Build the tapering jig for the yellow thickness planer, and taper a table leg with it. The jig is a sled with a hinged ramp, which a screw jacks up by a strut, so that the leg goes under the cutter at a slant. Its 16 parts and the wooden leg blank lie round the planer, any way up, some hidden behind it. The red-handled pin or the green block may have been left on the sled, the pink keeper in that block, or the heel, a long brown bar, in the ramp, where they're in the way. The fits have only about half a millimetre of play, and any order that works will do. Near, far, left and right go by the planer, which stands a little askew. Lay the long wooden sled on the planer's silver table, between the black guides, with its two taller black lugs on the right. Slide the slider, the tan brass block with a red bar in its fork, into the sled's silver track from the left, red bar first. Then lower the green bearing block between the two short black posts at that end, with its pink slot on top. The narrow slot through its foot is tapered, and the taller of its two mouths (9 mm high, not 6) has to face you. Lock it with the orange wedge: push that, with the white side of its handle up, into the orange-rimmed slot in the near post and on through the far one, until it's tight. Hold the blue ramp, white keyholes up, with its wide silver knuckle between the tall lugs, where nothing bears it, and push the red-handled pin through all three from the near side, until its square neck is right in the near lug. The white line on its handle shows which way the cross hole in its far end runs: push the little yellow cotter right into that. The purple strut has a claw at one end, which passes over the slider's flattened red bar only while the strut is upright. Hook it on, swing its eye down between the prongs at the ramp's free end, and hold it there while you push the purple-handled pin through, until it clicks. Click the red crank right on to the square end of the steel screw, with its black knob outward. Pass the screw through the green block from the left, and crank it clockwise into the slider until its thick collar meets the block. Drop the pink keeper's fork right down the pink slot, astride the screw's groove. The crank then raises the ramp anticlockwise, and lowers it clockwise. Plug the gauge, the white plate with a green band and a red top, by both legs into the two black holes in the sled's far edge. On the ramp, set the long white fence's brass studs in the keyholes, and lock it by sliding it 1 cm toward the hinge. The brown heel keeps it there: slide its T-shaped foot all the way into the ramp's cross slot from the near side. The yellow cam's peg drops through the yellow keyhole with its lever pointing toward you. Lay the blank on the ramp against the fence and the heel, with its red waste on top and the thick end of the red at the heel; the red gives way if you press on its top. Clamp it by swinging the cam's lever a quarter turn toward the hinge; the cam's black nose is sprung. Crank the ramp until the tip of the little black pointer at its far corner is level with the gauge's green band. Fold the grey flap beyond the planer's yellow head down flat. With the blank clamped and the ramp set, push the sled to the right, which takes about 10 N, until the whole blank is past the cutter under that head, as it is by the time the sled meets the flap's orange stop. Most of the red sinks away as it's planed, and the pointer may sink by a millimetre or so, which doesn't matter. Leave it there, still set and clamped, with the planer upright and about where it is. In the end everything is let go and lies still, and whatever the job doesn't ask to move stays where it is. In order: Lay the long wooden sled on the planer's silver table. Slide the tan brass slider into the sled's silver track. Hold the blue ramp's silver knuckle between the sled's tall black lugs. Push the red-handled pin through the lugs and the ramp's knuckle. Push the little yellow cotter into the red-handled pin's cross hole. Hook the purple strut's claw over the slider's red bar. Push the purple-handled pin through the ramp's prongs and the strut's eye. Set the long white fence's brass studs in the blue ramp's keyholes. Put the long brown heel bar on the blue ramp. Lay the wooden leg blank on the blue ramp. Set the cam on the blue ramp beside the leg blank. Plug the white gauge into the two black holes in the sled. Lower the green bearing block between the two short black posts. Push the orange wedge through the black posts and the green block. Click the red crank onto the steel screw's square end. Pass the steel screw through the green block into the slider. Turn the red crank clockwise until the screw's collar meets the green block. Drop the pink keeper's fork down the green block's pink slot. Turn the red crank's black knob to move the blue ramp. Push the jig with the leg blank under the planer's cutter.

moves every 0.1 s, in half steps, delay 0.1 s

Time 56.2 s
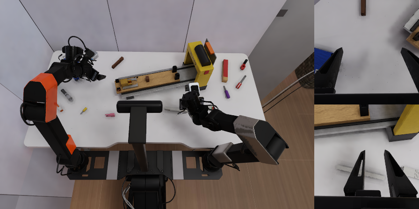C562 R545691365494556583600499508030 L430695404528577557583510445096

R543478475502504503500 L474498511502484503500
R553482468498504501500 L467496516502478503500
R566476461500506503500 L462496522504474502500
R542478476 L473498514502482503500
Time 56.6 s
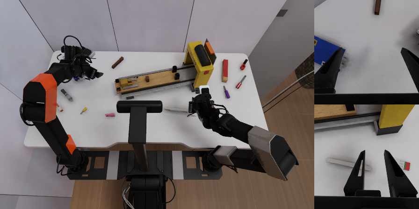C562 R555689359497558581600499505030 L426695407519576562589513457096

R543478477502504503500 L473498514502482503500
R553482471498504501500 L470500516504478502500
R567478463501508502500 L466500521504474502500
R542478476504504502500 L475502513501484502500
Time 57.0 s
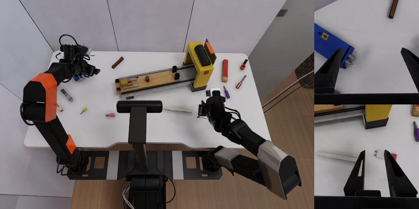C562 R564687354499560580600499502030 L421694410509574566595515471096

R543480475504506502500 L475504513501484502500
R553482468498504501500 L467502518504478502500
R571478462501510502500 L463502524505474504500
R550478477506512501500 L474504516502484503500
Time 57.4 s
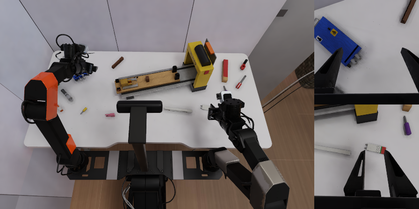C562 R573684348498561579600500503030 L416694413498573569597517485096

R526488489504510499500 L471508518504478502500
R502496496 L458508527508466501500
L453516530510462500500
L453526530508462501500
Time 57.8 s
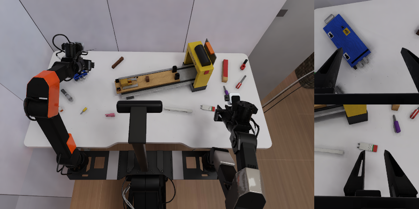C562 R576683347502560580600500498030 L410694418484568572598517506096

L453534530508464501500
L453540530510464500500
L452550529513464498500
L452562526512464496500
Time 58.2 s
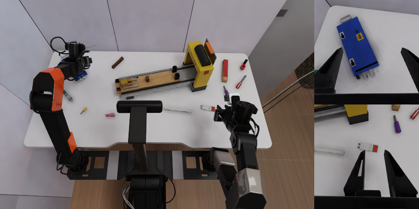C562 R576683347501560580600500498030 L401698424466560573594513532096

L454570518511466495500
L459570511509472496500
L466562504508480497500
L472552498505484497500
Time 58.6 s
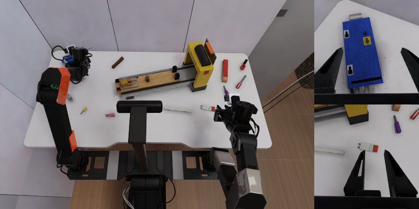C562 R576683347501560580600500498030 L395708428455554571586505551096

L474544494505488497500
L477534494505490497500
L478530493503490498500
L481524494502492499500
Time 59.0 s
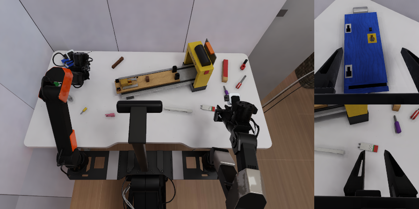C562 R576683347501560580600500498030 L392713428452552571583500556096

L484522494502494499500
L484520494502492499500
L484520494502492499500
L484520494502494499500
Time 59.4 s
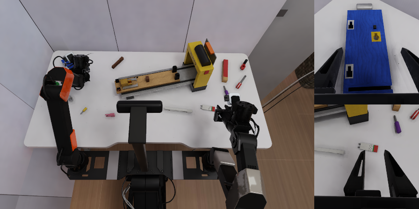C562 R576683347501560580600500498030 L391716427450550571581497559096

L487514495
L489510495
L491506497
L491504497
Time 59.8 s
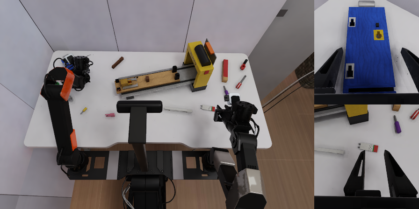C562 R576683347501560580600500498030 L390718427450550570580496560096

L491504497
L491504497
L493502497
L496502498
